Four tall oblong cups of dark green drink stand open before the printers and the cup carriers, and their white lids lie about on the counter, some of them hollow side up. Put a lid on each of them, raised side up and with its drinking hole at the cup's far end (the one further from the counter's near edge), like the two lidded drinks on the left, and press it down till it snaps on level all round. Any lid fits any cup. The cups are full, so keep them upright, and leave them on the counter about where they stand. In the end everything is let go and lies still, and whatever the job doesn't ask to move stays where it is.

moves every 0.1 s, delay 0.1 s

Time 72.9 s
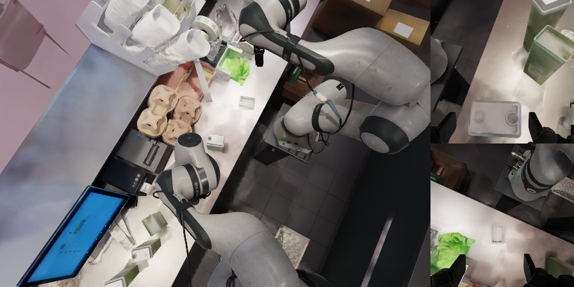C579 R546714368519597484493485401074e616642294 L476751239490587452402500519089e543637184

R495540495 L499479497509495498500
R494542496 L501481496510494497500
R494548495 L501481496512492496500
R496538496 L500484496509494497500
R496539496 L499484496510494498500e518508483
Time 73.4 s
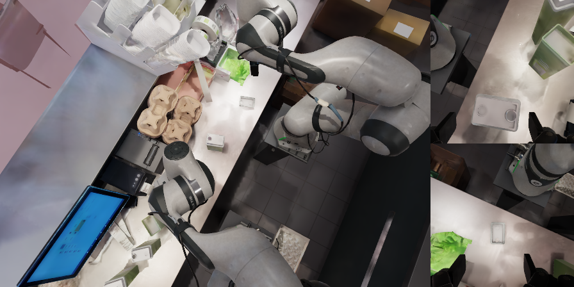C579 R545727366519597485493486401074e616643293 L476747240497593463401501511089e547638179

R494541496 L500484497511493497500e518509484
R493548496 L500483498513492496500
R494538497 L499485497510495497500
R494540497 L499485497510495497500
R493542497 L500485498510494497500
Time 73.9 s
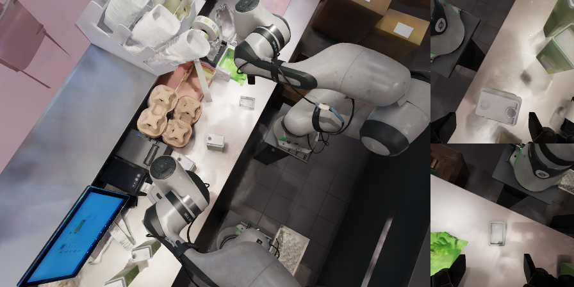C579 R544740364518597486493487401074e615642293 L477744240505597475400505500089e552641174

R492549496 L500485499512492495500
R494539497 L500487498509494496500
R494541497 L500486497510494496500
R493542497 L501485498510494495500
R492548496 L501484498512492494500
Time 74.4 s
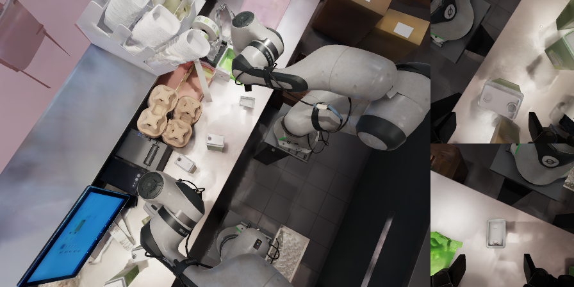C579 R542755362518597486493487401074e611640298 L476741240512599490401511490089e555643171

R494539496 L501486497509495496500
R495541496 L502485497510494495500
R494543497 L503484497511493493500
R494543497 L504484497511493492500
R494544496 L504483496510494493500
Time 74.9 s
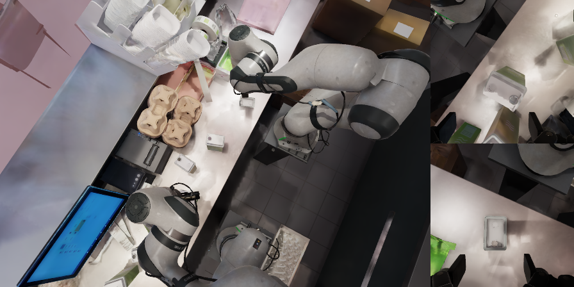C579 R541768361518597486492487401074e605637304 L476738241518598504403518482089e557644168

R495542496 L505483496508495493500
R495538497 L506483496506497494500
R496527498 L506485495503499495500
R496523499 L506488495502501497500
R497520501 L506490496501502497500
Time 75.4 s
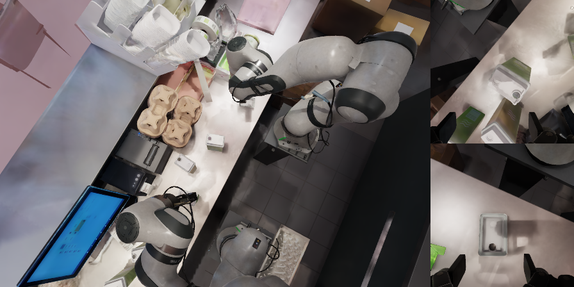C579 R540780360518597486492487401074e596635313 L475735241522596515406525476089e558645166

R497519502 L506491496500502497500
R499518502 L506491495500502497500
R499516502 L506492495500502498500
R500515503 L504492496
R500514503 L502493498
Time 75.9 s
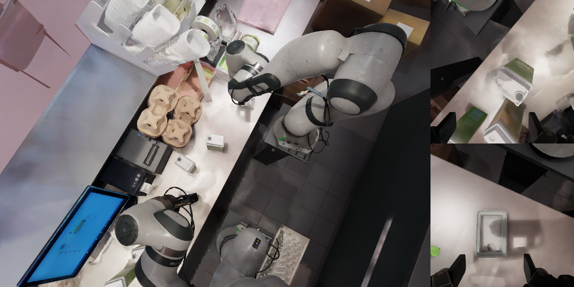C579 R539786359517597485492486401074e591635318 L477734240524596516407527477089e559646166

R501514504 L500495499
R502513504 L499497500
R502510505
R502508505
R502506505
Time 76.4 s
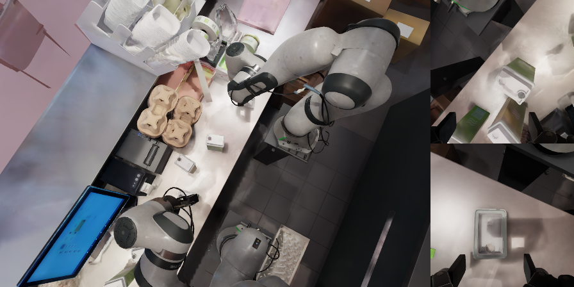C579 R539789358517597484491486401074e589635320 L477732240524596516407527477089e559646165

R502504505 L499502499
R502504506
R502504506
R502504505
R502503503
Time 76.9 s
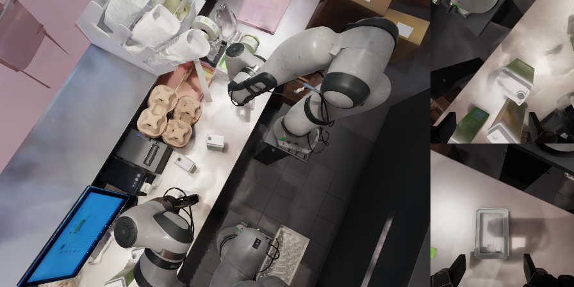C579 R539789359517597486492487401074e588635321 L477732240524596515406527478089e559646165

R501502502
R501500501
hold
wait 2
R501508499500501500500
R503517499500502500500
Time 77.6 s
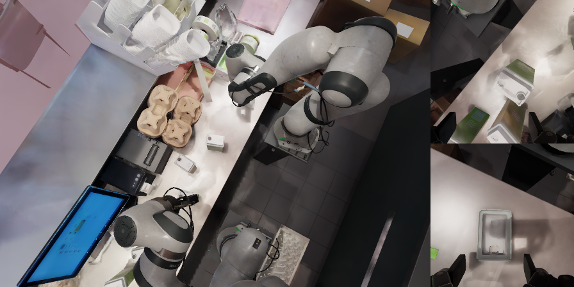C579 R539790360518598486493487401074e587635322 L477733240524596515406527478089e559646165

R503525498
R502531498
R500527498
R499523498
R498515498
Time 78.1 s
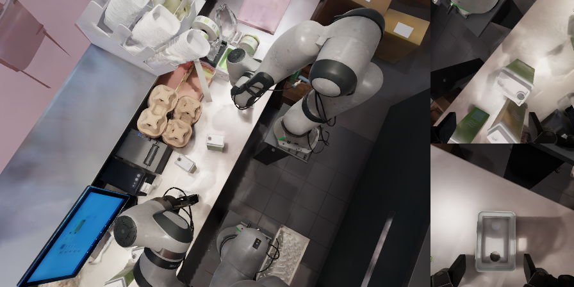C579 R541798360517598487493488401074e582636329 L477733240524596515406527478089e559646165

R497508500
R496504501
R496501502
R496500502
R496500502
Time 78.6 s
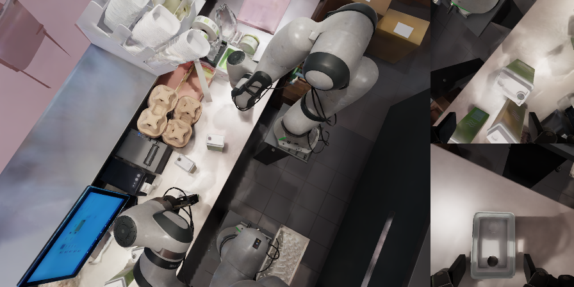C579 R541800359517598486492488401074e579637333 L477733240524596515406527477089e559646165

R497501502500501500460
R498502501500501500460
R500502500500501500460
R500501500500500500460
R501501500500500500460
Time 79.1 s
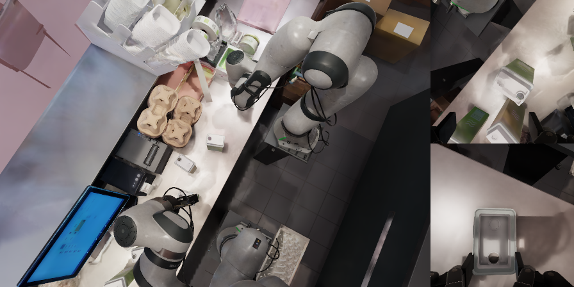C579 R540801360517598486491488401053e579637333 L477733240524596515406527477089e559646165

R501501500500500500460
R501493500500500500460
R501486500
R501471500498500500490
R501456499496500500490
R500458498496500501490
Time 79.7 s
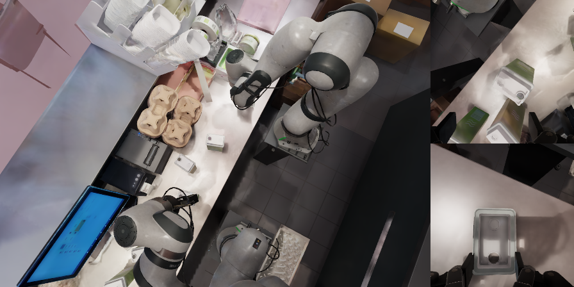C579 R540797360518597485490487401053e581636330 L477733240524596515406527477089e559646165

R498452495491499503490 L503498506502498498478
R497449489486499504490 L506496512504496496478
R496456488485499504490 L507495514505496496481
R491453485482499506490 L512492525509493493491
R487451480479500507490 L516488533512491490500
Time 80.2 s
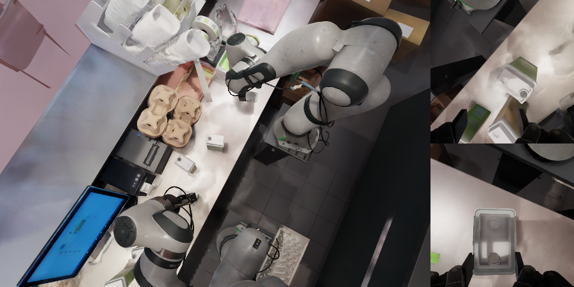C579 R541784361518595476488477403053e589635321 L478732242526595518408530475067e558646164

R487458480481500507490 L515489531511491491500
R483455478479500507490 L516488534512490489500
R481453475478499508490 L518487539513489488500
R482458476480499508490 L516488534512491490500
R480456476479500509490 L518488536512490489500e500500500
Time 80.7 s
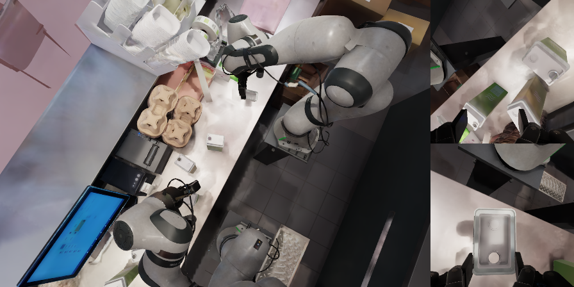C579 R538771357514588455487457411053e593634320 L483728254534588534415544470066e557646163

R478453473477500509490 L520488538513489488500e501500500
R479459475479500508490 L517490532511490489500
R477456475478500509490 L518491534511490489500
R476454473476500509490 L520489538512490488500
R478460475479500509490 L517491534510491489500
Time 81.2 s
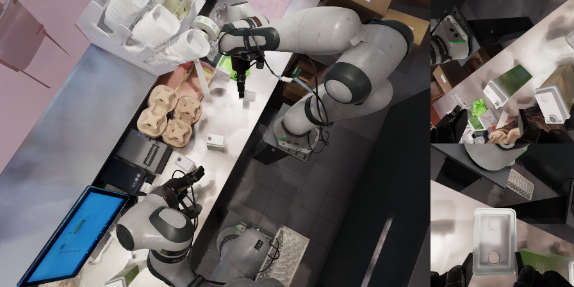C579 R534757351508576436487437424053e593634322 L490722268541575552428562468066e555645162

R476457476478501510490 L519491535510491488500
R475454475476501510490 L519489538511491487500
R477458477479500510490 L516491533510492489500
R476455477478501510490 L517491534510492488500
R475451476477501511490 L518489537511491487500e497497505
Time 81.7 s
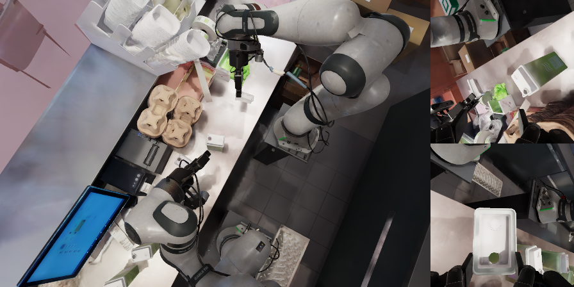C579 R529746346503561421488421439053e591635326 L496718281547561564442576470066e552644162

R478455478479501510490 L515490532510492488500e499498506
R477453478478501511490 L516491534510492488500
R476450477477502511490 L516489536511492487500
R478455479480502510490 L514491532510493489500
R478452480479502511490 L515491534510493488500
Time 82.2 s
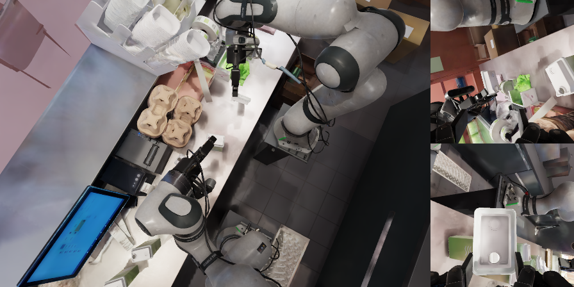C579 R524733340497541409490409459053e589635330 L503713294550544575460588475066e549642163

R478448479477502511490 L515490536511493487500
R480453481480502511490 L512492531510494489500
R480454482480503511490 L511493530511494489500
R481456482480503511490 L509493529511494489500
R482457483480503511490 L508493527511494490500
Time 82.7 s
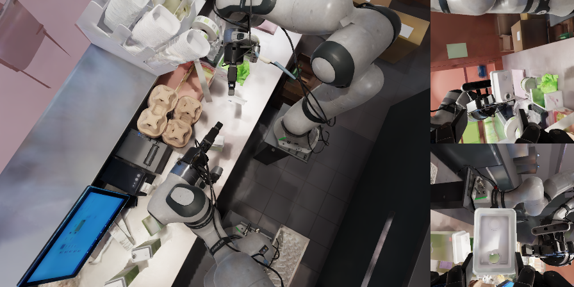C579 R519721335491521403494402480053e587636333 L509708305551525582479596483066e543640166

R484460485480503510490 L506494524511495490500
R486464487482503510490 L504495520510495491500
R487468488483503510490 L503494517510496492500
R489471489485503510490 L503493514509497493500
R491475490487502509490 L501493511509497495500
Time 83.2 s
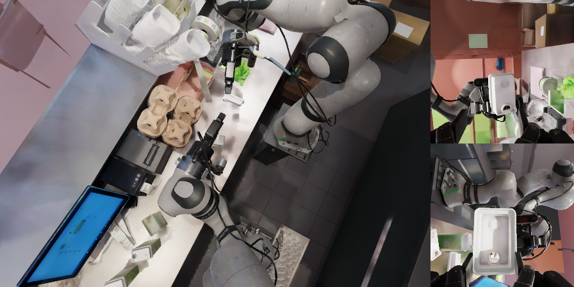C579 R516714332488504401497400496053e585636336 L512707312549513586492599490066e538638170

R492476490489502509490 L501493510508498495500
R492475489489502509490 L500492510508498496500
R492474489489503509490 L501492510508498496500
R492476489490503509490 L499492510508497497500
R494479490493502508490 L498492508507497498500
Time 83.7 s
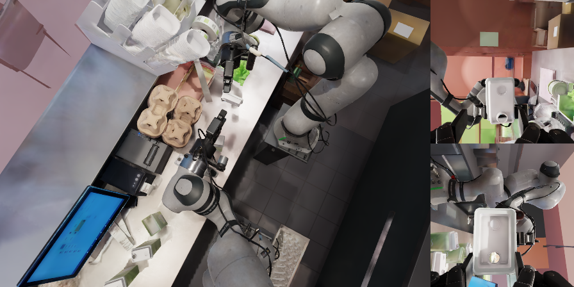C579 R515711331486495401499400506053e584637338 L514707314549505587500600494066e536637173

R495482491494502508490 L497493505506498500500
R495482492495502508490 L497493504505498501500
R495483492495502508490 L496492503505498501500
R496483492496502507490 L496492503505498501500
R497487493497501506490 L497494502504499501500
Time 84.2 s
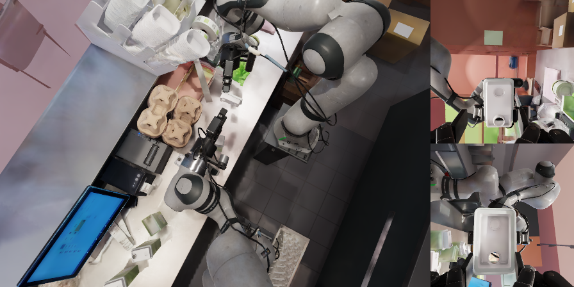C579 R514709330485490402502400509053e583637338 L514706316548502588502600497066e535636174

R499491495498501504490 L497497501
R500494497 L497499501
R501497498 L497500501
R501498499
hold
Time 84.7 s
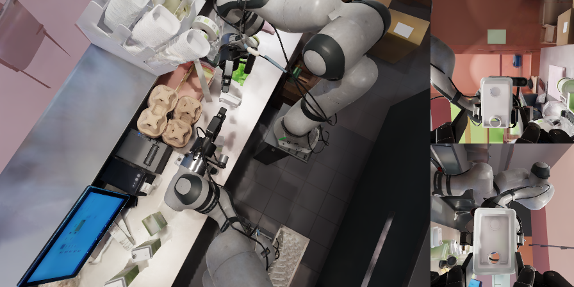C579 R513706329485487402507401512053e584637338 L513705316547500588501600500066e535636175

hold
hold
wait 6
L506499506499500501500
L511498513499500502500
L514499520
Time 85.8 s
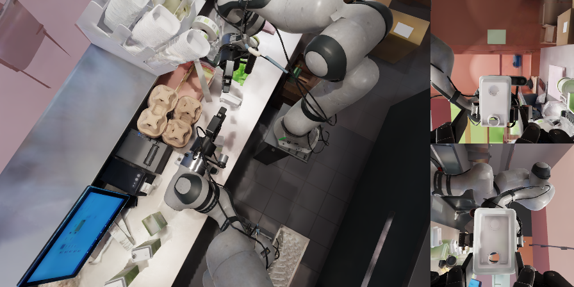C579 R513706329485487402507401512053e584637337 L514704317548500588501600500066e535636176

L514501525
L510503523
L507505520
L503505514
L501505509
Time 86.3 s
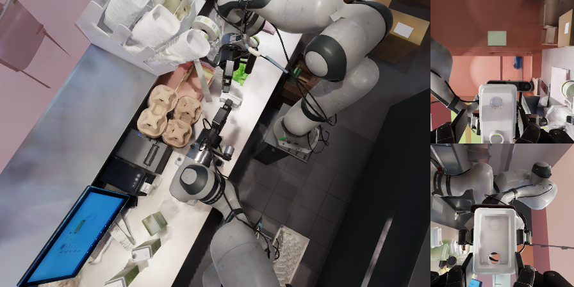C579 R513706329485487402507401512053e584637337 L518703323548499587501600500066e534636179

L500504506
L500504504
L500503503
L501502502
L501501501500499501460
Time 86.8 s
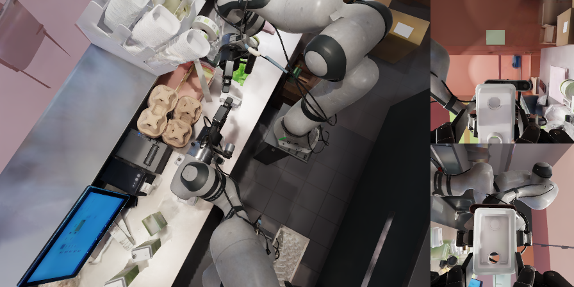C579 R513706329484487402507401512053e584637337 L519704325548501588500600499066e533635180

L500500501500499500460
L499500500500500500460
L499500500500500500460
L499499500500500500460
L500498499501500500460
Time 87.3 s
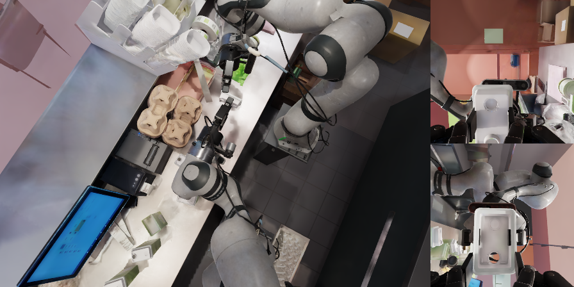C579 R513706329484487402507401512053e584637337 L519705325547502588499600499040e533635180

R501500500501499500521 L500498499501500500460
R501500501501499500521 L500498499501500500460
R501500501501499500521
R501501501500500500514
R503502507500500500505
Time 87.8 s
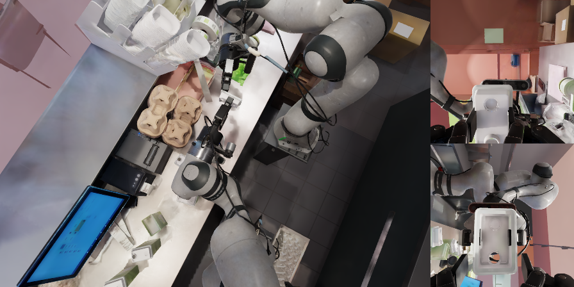C579 R513706329485488402507401511074e584637338 L519705325547502588499600499040e533635180

R504503514
R506504528 L497500492
R509505540 L493500485499501500490
R510504534 L494500485
R514501534 L489505474495501504490
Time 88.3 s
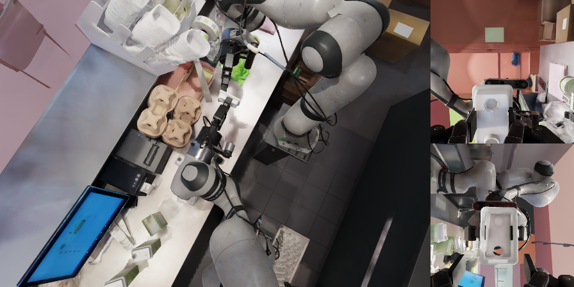C579 R513707337482489402506401510074e583638341 L517704325546501589499600499040e533635179

R518500532498497501500 L484509464492501507490
R518499526499497501500 L483509464491501507490
R520498520499497502500 L478511460489500508490
R522497514499497502500 L477513458488500508490
R525495511499497503500 L474516455487500509490
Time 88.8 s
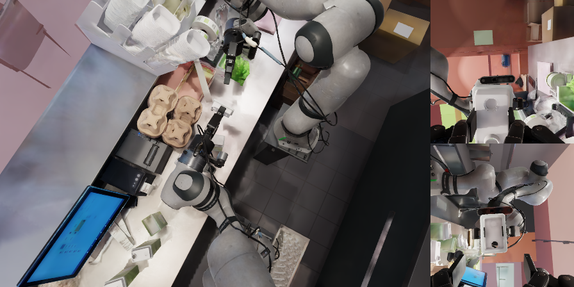C579 R516708346482489402504401510074e581639346 L511707316548511587490599493040e536636174

R520496507499497503500 L481513465490499507490
R519495505499498503500 L480514465489499507490
R517496503499498503500 L479517463488499508490
R518496503500498503500 L474519458486499509490
R516496502500498503500 L479514467489499507490
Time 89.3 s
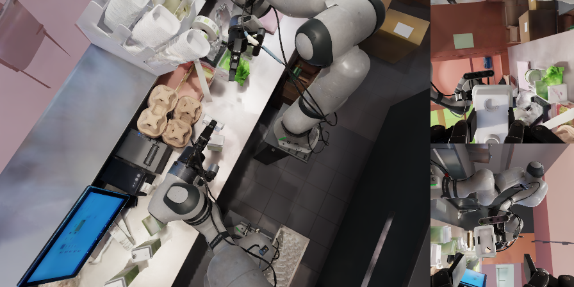C579 R521707348483489402504401511074e582640347 L502712303546527584478596482040e541639168

R514496501500498503500 L479514466489499507490
R512496500500498503500 L479516464488499508490
R511496499500498503500 L475519459486500509490
R510496499500498503500 L480514467489499506490
R510496499500498503500 L480514466489499506490
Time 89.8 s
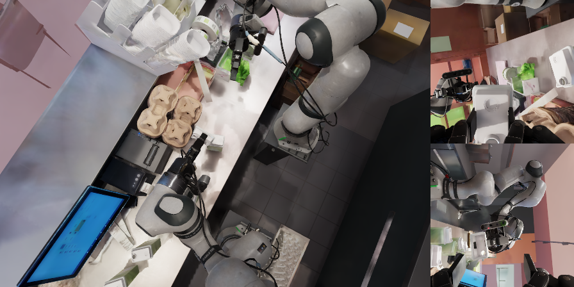C579 R522707349483489402504401511074e582640347 L494717294543540581468591472040e545640166

R508496499500498503500 L480515463489500507490
R505497499 L477517458487501508490
R503498499 L483512466490500506490
R501499498 L481512466489500506490
L480513465488501506490
